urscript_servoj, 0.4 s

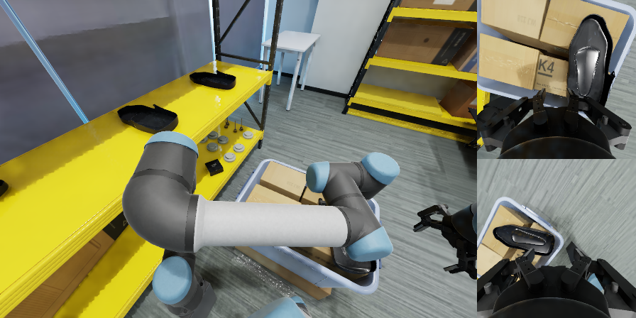R joints -216 -108 96 -78 -89 18, 363 -341 12, 1 1 -100, -81 -59 -1, 85. L joints -238 -82 90 -97 -86 -74, 411 -130 -114, 4 6 -100, 27 -96 -4, 47. Camera -18 5 487, 62 34 -71, 49 -87 1
servoj([-3.7721, -1.8924, 1.6737, -1.3557, -1.5567, 0.3168]) # right
rq_move(0) # right
servoj([-4.1598, -1.4338, 1.5780, -1.6865, -1.5093, -1.2879]) # left
rq_move(115) # left

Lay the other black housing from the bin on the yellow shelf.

servoj([-4.2221, -1.3970, 1.5917, -1.7955, -1.4081, -1.3771]) # left
rq_move(116) # left
